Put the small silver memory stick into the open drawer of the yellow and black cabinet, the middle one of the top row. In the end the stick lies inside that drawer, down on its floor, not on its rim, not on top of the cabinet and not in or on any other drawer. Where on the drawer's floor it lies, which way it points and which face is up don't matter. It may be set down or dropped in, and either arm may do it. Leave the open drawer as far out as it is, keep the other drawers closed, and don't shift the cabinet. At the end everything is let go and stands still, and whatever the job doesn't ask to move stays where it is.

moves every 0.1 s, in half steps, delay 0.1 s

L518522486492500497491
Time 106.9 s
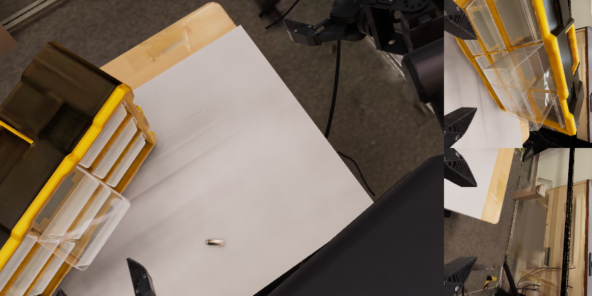C576 R533696368437559551564502576108e600655255 L450694249467558575591500540108e503623130

L537542475483500492491
L534536479486500492492
L536532490488492493485e490504500
L546542490483484492488e499514507
L556542496485488491491
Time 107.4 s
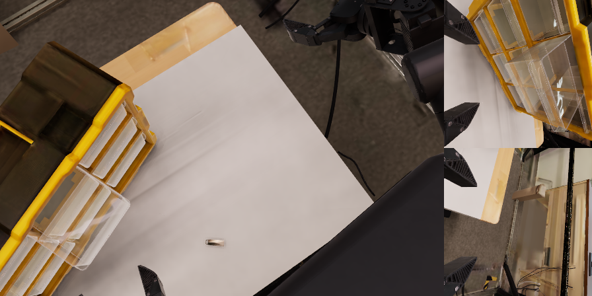C576 R533696368437559551564502576108e600655255 L456703244467568565589500545095e504623130

L556540503486484489485
L557542509484482488488
L557538514487484487491e513538535
L554536519486484489485e505542539
L558540523484484488488
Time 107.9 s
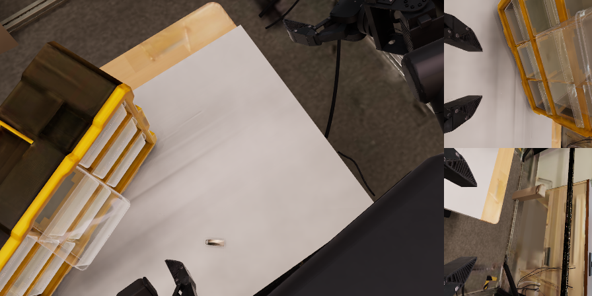C576 R533696368437559551564502576108e600655255 L470713244465580549581500558077e510630138

L556534529487484487491
L555532530487482485485e532538563
L557534531485478483488e516544568
L541524529489486489491
L540524526488484486486
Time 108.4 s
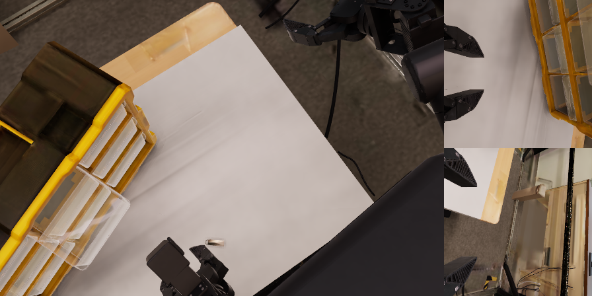C576 R533696368437559551564502576108e600655255 L483722250468589532570500571057e516640152

L543528526484476482488
L544528532490474487479e463540547
L540526534496474495484e475528536
L541526522498474496489
L538520519500474497500
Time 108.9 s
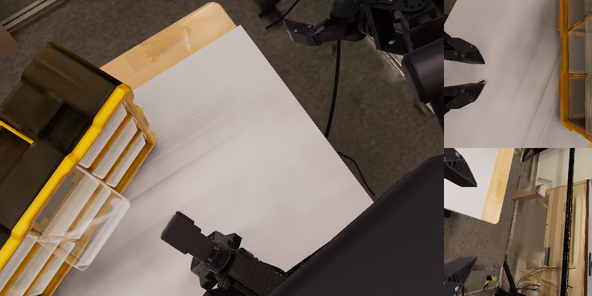C576 R533696368437559551564502576108e600655255 L492728255472594518554500584036e512648162

L526512512501484498500e482512516
L523512510500484500500e485512516
L515512507499480502500
L521510509500484500500
L515508507500484500500e486510517
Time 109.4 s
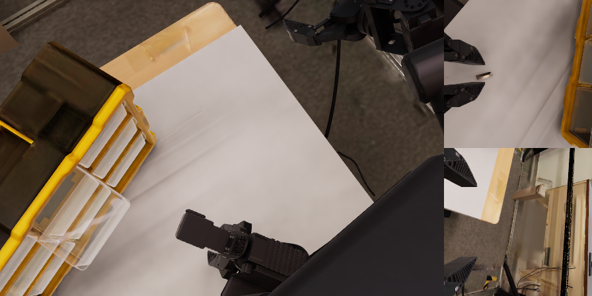C576 R533696368437559551564502576108e600655255 L498732258470595512536500593032e510650168

L512508504500482500500e482512519
L512508507500482500500
L515510504500478500500
L516510505501474498500
L512506504500484500500
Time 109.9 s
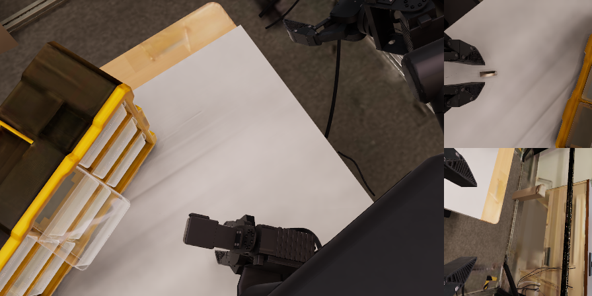C576 R533696368437559551564502576108e600655255 L501734259468595506516499599032e509653173

L506502505
hold
hold
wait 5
L482510501
L468520503500496500500
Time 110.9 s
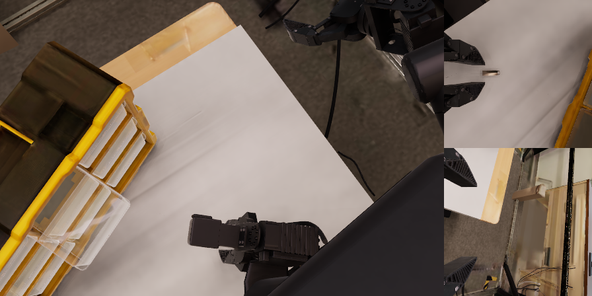C576 R533696368437559551564502576108e600655255 L502734260468594504512500599032e508654175

L466518501
L480518500500498500493e467510510
L487522500500500500493e464510510
L483522502500500503494
L492516504
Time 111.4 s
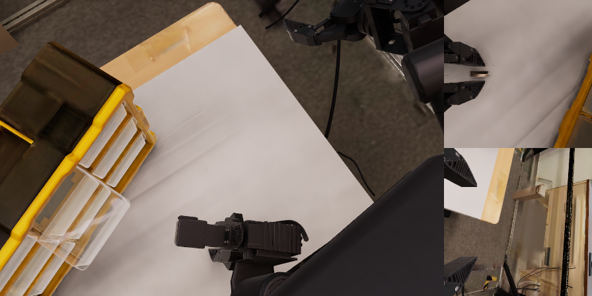C576 R533696368437559551564502576108e600655255 L497740260468595504510500600027e502655177

L494512501
L494512501e475506509
L496512499e471506511
L494506501499502502475
L499502502500502500475
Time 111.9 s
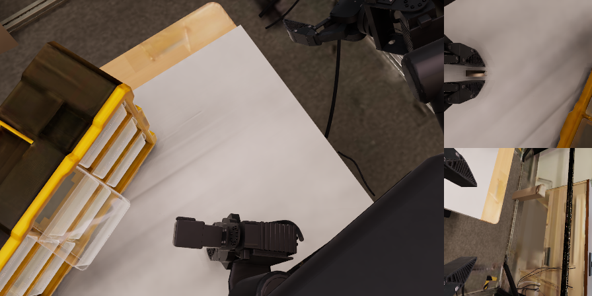C576 R533696368437559551564502576108e600655255 L496743260468595504509499600026e498656179

L498502499500500500483
L500502497500500500490
L500502497500500500490
L500502497500500500490
L500496497
L500490497
L500492497
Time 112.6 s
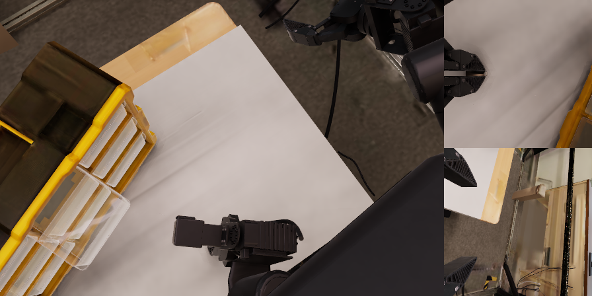C576 R533696368437559551564502576108e600655255 L496742260468595504509499600010e498656179

L502494501
hold
hold
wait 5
L497478498501504498490
L494454495502508497490
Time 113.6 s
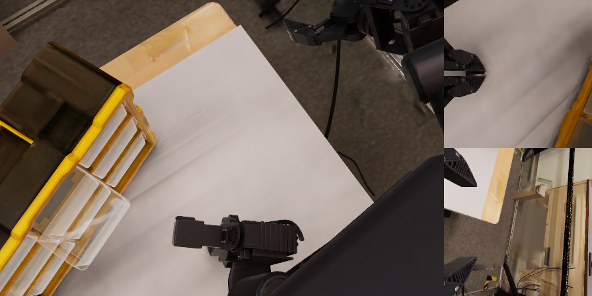C576 R533696368437559551564502576108e600655255 L496742260468595504509499600011e498656179

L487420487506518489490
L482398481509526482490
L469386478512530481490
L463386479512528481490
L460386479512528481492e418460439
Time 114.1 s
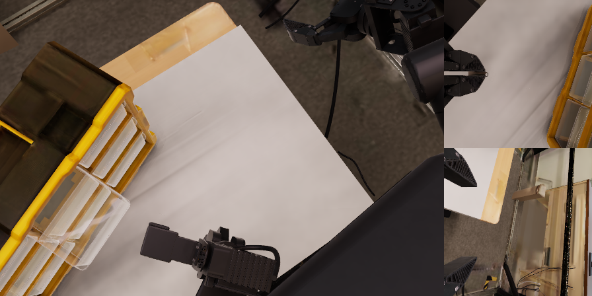C576 R533696368437559551564502576108e600655255 L492719255483598514529492595004e480652165

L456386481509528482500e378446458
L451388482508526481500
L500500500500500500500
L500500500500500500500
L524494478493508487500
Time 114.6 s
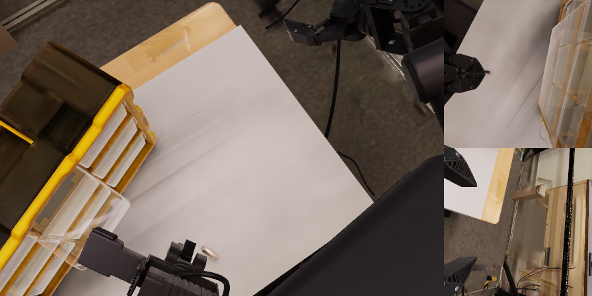C576 R533696368437559551564502576108e600655255 L487702251498598520542483589000e457643158

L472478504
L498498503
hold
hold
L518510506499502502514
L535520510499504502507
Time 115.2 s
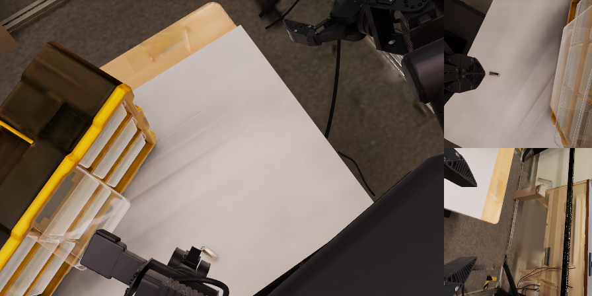C576 R533696368437559551564502576108e600655255 L488700250501598519543483588001e455642158

L537546508498506503510e497516536
L531564506495506504505e510518526
L519558502495506504505
L515556504496506502509
L515564504495506504508
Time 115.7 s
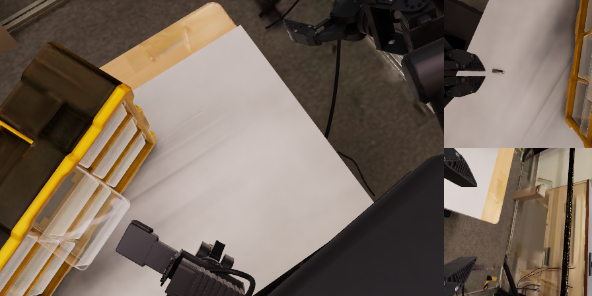C576 R533696368437559551564502576108e600655255 L495712251500599516548486587011e456646165

L513562503494506505513
L512554501496506505509
L506546502496506505513
L506540499495506504509
L502524504498504503506
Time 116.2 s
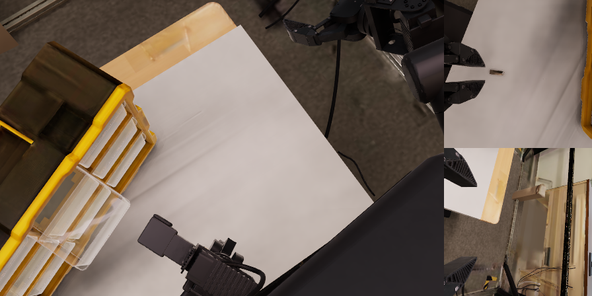C576 R533696368437559551564502576108e600655255 L497725251497599512553491584028e459649169

L502520504498504503500
L503522502498506503500
L502518501498504503500
L500516500498504503500
L502516501496504502500
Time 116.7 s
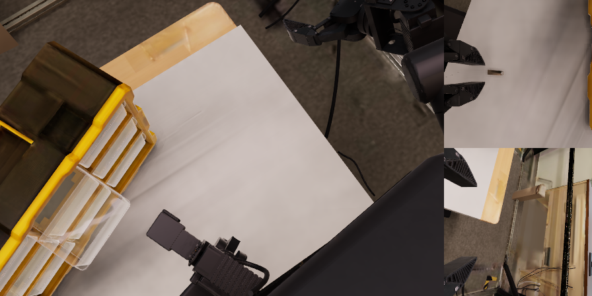C576 R533696368437559551564502576108e600655255 L498730252495599510556495583031e461650172

L500516503496504502500
L500514503496506505500
L500516500496506505500
L500510500
L497504500
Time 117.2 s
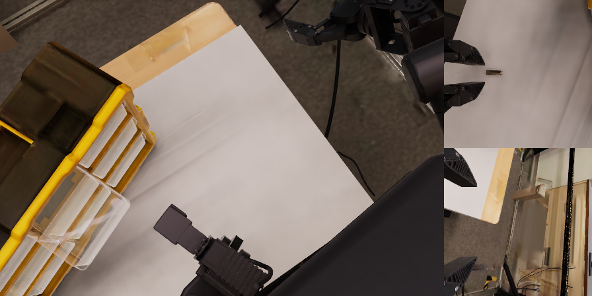C576 R533696368437559551564502576108e600655255 L498733252492599507560499580031e461651174

Le491498508
Le492498507
hold
hold
hold
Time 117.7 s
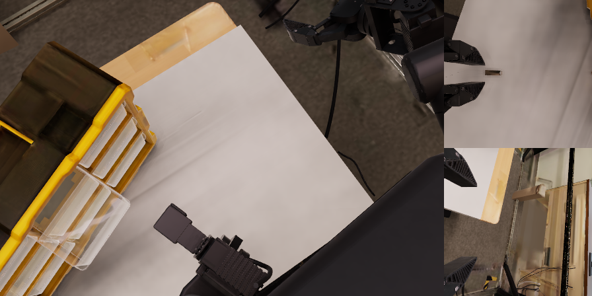C576 R533696368437559551564502576108e600655255 L498734252492599507560499580031e460651176

hold
L489518507500504500500
L482530514
L479524511499504502500
L488520509499502502493
L493522509500502500493
L494522505500502500495
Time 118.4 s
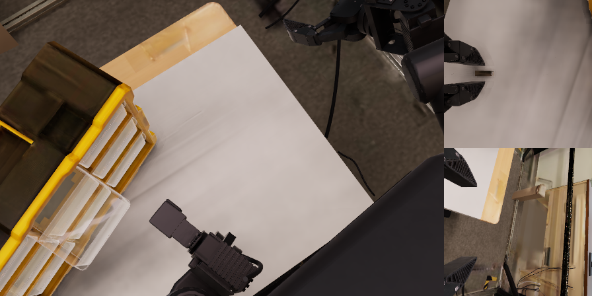C576 R533696368437559551564502576108e600655255 L495739254492599507562499578029e459651178

L495518504
L498514503
L498512503
L499512502
L502506501500500500474
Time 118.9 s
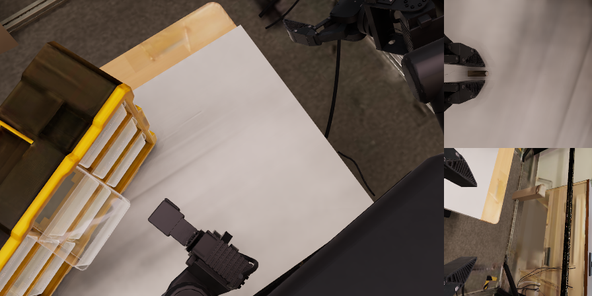C576 R533696368437559551564502576108e600655255 L494743255492599507562499578026e460652179

L501506498500500500474
L500506497500500500482
L501502496500500500491
L499500494500500500490
L499500494500500500490
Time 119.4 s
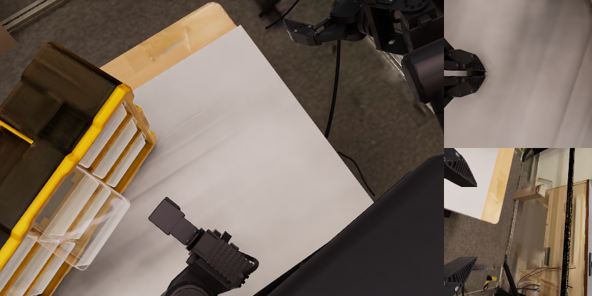C576 R533696368437559551564502576108e600655255 L494743255492599508563499578011e460652179

L501496496
L500490497
L501490498
L500494500
hold
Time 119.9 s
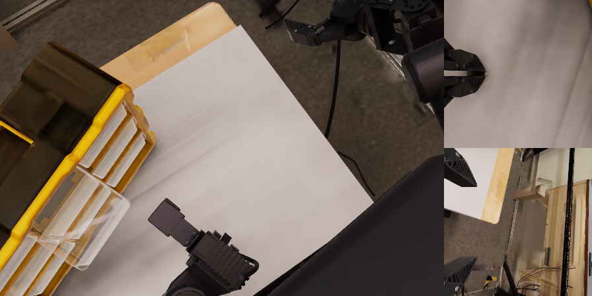C576 R533696368437559551564502576108e600655255 L494742255492599508563499578011e459651179

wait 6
L504478495
L506458492
L511428483500496497490
L512408471500494497490
L509398472499494494490
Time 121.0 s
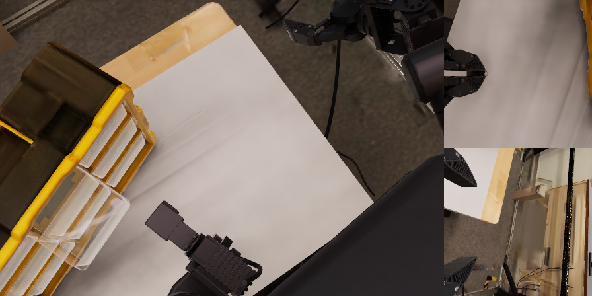C576 R533696368437559551564502576108e600655255 L495731251492599506561500579011e456649177

L505396474499494492490
L488396483501494493490
L468390483501498496490e347394596
L457390490501498496490
L456394501501498496490
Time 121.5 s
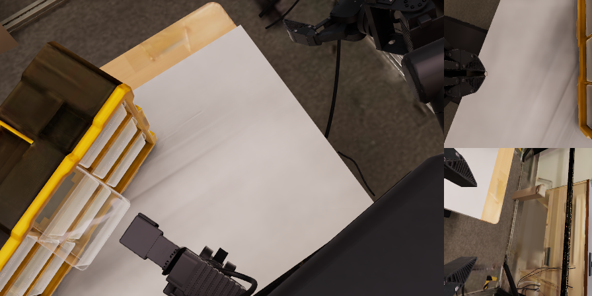C576 R533696368437559551564502576108e600655255 L493706245500600504555497583011e433634184

L453400509501496496490e439416513
L446402514
L440406522
L436406526
L430410534
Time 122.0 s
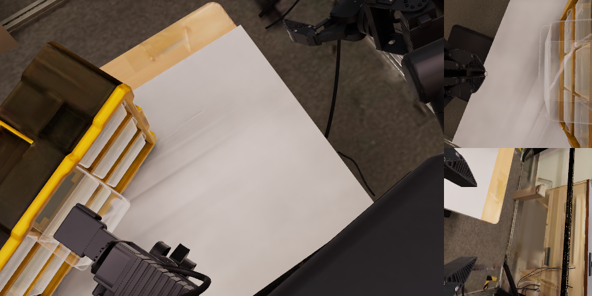C576 R533696368437559551564502576108e600655255 L482682245503600502554497584011e419614185

L429412539
L427414545
L425418548e484432488
L449450533e492456494
L475480519
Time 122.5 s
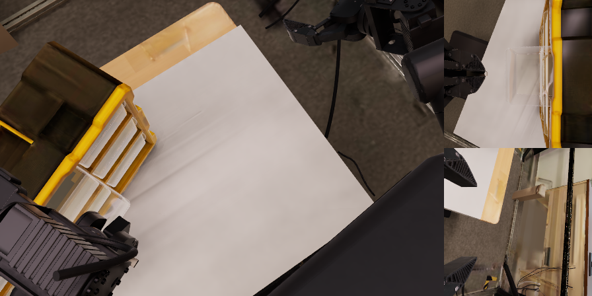C576 R533696368437559551564502576108e600655255 L468663252504600502554496584011e414598181

L498498503
hold
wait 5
L476496517
L452492536
L460492532
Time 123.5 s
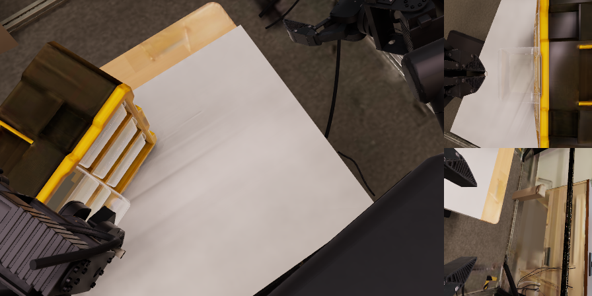C576 R533696368437559551564502576108e600655255 L462660256503600503554496584011e414596181

L464508530
L459522534
L462520526
L475534516e498496509
L482550514e500500510
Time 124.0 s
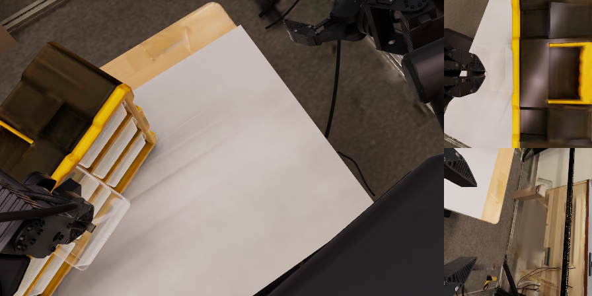C576 R533696368437559551564502576108e600655255 L453662263502600504554495584011e414596183

L487560507
L495554504
L502548497
L501528498
L502524497
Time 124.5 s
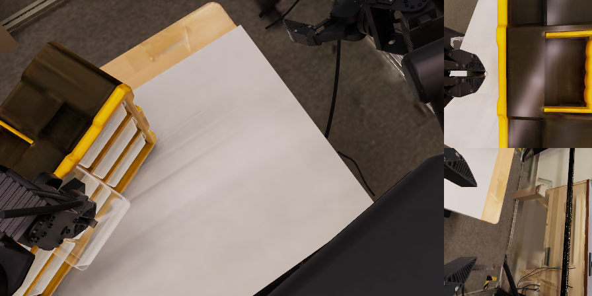C576 R533696368437559551564502576108e600655255 L450675266502600505554495584011e414598185

L500524500
L502526497
L503522500e499494507
L501518498e497492508
L497512500
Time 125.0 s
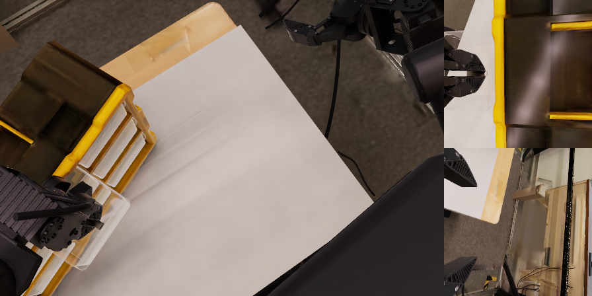C576 R533696368437559551564502576108e600655255 L451680265502600504554495584011e414599186

L499512502
L499514502
L500514500
L501508498
hold
